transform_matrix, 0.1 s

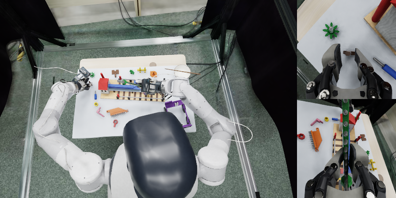R 451 44 227, 26 89 -38, 95 -16 28, 9. L 577 385 42, 55 -43 -71, -69 -71 -11, 26. Camera 9 16 1235, 33 -2 -94, -5 -100 0
right matrix: -0.191 0.946 0.261 0.451 0.430 -0.159 0.889 0.044 0.882 0.282 -0.377 0.227; gripper: 0.009
left matrix: 0.462 -0.692 0.555 0.577 -0.556 -0.713 -0.427 0.385 0.691 -0.111 -0.714 0.042; gripper: 0.026

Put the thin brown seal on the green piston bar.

right matrix: -0.191 0.946 0.262 0.451 0.430 -0.159 0.889 0.044 0.882 0.283 -0.376 0.227; gripper: 0.000
left matrix: 0.460 -0.693 0.555 0.577 -0.556 -0.712 -0.429 0.385 0.693 -0.111 -0.713 0.042; gripper: 0.023
